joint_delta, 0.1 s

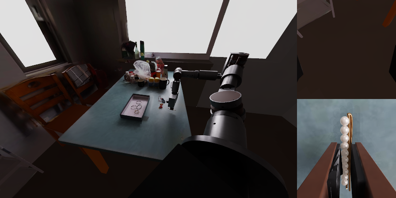R joints -26 -3 24 -110 92 87 6, 459 -597 40, -1 0 -100, 40 -92 0, 7. L joints -81 -92 90 -95 15 38 -20, 666 462 -240, 76 1 -65, 1 -100 0, 72. Torso joints 342. Base. Head -41 35. Camera 129 -49 567, 61 -54 -58, -66 -75 0

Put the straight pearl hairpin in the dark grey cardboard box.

R534526544510515577516493 B500500500 E501500
